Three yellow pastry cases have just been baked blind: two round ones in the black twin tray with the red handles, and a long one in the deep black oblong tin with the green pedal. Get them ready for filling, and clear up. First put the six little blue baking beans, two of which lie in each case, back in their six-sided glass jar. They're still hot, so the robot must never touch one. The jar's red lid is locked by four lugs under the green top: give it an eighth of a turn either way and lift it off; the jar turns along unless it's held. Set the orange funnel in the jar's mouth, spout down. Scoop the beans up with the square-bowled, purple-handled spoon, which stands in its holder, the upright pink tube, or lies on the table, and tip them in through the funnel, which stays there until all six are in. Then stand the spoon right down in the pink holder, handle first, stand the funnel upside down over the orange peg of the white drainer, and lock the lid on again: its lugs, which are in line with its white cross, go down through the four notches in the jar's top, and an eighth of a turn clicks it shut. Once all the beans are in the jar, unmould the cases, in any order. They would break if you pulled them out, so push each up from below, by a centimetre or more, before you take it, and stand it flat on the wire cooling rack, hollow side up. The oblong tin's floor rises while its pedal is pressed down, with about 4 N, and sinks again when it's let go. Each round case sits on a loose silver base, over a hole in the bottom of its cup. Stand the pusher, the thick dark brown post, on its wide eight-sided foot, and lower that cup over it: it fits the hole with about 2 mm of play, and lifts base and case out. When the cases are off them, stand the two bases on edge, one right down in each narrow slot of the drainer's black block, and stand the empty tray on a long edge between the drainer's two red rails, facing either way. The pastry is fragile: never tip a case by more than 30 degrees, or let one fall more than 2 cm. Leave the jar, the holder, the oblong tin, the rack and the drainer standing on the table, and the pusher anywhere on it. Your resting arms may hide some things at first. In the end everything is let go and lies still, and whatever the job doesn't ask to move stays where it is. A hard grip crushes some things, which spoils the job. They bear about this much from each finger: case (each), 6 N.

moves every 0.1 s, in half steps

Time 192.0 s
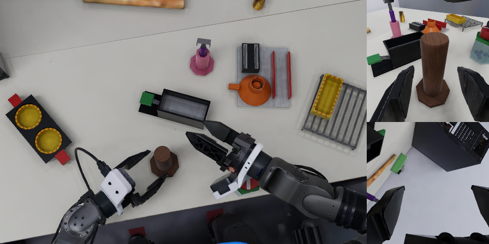C574 R505696305417507556463418456077e586689259 L486721293575519563564502423053e440697222

R498482524464508508500 L475468481
R498494536447512511500 L489478496
R500512535434514517500 L497488504
R505526527430516518500 L498492502
R513540508427518520500 L498494502
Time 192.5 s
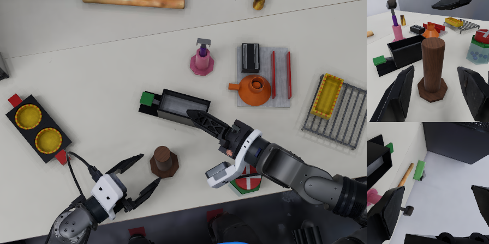C574 R505697311421523557470405496077e584689262 L484718291575517563564502423053e438694219

R517544497429518524500 L498494502
R519546483430520526500
R516544476432518529500
R517538473434520531500
R519536471435522533500
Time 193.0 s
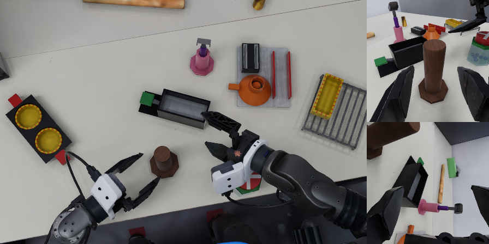C574 R510708307424537554492413549077e585692256 L484717291575516564565502424053e438694219

R520532465439524536500e501528445
R523528463440524538500e503526438
R527522464444526539500
R531520465446528539500
R535516463450532544500
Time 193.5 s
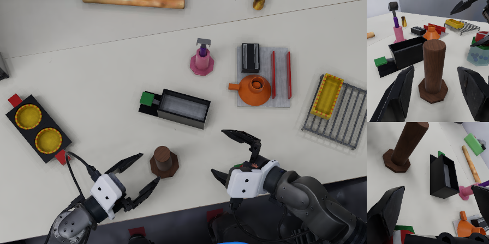C574 R517717298425541552527446580077e586696241 L484717291575516564565502424053e438694219

R539516462452536544500
R546520457458538545500
R553528452459540546500
R562542448468538543500
R569550445473538538500
